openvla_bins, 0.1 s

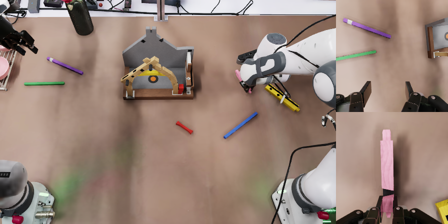R 382 -110 1304, -2 44 90, 91 -36 20, 18. L -534 -233 1059, 34 42 84, 93 -3 -36, 59. Camera 1147, 1 -45 -89

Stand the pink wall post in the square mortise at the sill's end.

128 127 125 130 131 121 0 137 130 126 130 135 132 173
